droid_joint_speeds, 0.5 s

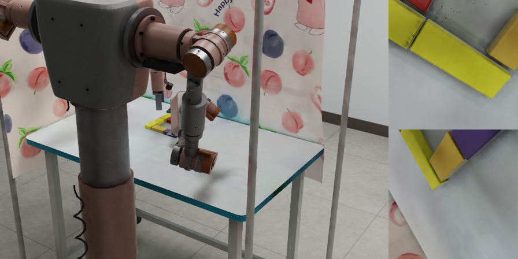R joints 108 -105 -106 -73 29 57 53, 449 82 79, 40 69 -61, -51 -39 -77, 78. L joints -133 -83 147 -76 -39 94 6, 548 207 97, 1 -4 -100, -85 -53 1, 78. Camera -1244 -1203 1015, 75 52 -41, 57 -82 0

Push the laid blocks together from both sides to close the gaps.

[0.29, 0.00, -0.07, 0.13, -0.39, 0.10, 0.23, 0.00, 0.00, 0.00, 0.00, 0.00, 0.00, 0.00, 0.00, 0.00]
